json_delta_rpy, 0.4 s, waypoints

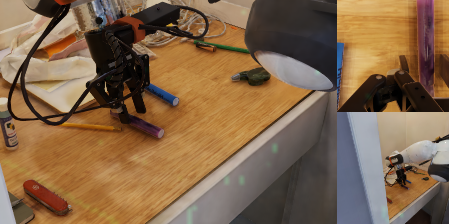R 669 195 22, -29 -14 -95, -42 91 -1, 38. Camera 7 457 504, 74 -37 -56, -45 -89 0

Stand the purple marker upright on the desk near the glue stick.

{"arm": {"position": {"x": 1.3, "y": 1.1, "z": -6.1}, "rotation": {"roll": 0.6, "pitch": 0.0, "yaw": 0.2}, "grip": 0.43}}
